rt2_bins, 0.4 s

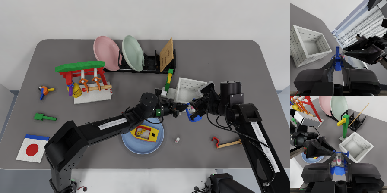R 310 -209 205, 47 45 -76, 61 -79 -9, 14. L 308 -178 176, 26 -94 -22, -56 -33 76, 14. Camera -3 -9 880, 45 -1 -89, 0 -100 1

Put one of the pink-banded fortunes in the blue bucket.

0 124 126 119 122 139 128 255 128 128 128 128 128 128 255
